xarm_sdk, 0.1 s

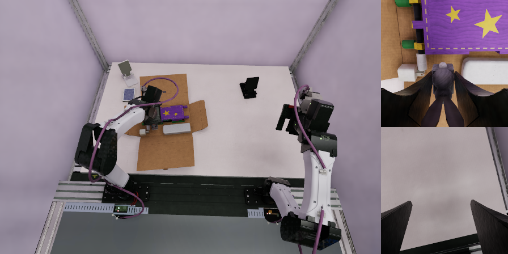R 236 -360 232, 76 -16 -62, -21 -98 0, 83. L 325 217 71, 48 7 -87, 16 -99 1, 30. Camera -187 29 930, 49 1 -87, 3 -100 0
right.set_servo_cartesian([236.3, -360.2, 232.3, 179.9, -51.4, -11.9])
right.set_gripper_position(815)
left.set_servo_cartesian([324.8, 217.0, 70.9, 179.4, -29.1, 9.3])
left.set_gripper_position(295)

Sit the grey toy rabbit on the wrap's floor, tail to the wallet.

right.set_servo_cartesian([236.5, -360.2, 232.5, 179.9, -51.3, -11.8])
right.set_gripper_position(820)
left.set_servo_cartesian([329.4, 212.0, 54.5, 179.5, -28.9, 9.7])
left.set_gripper_position(0)
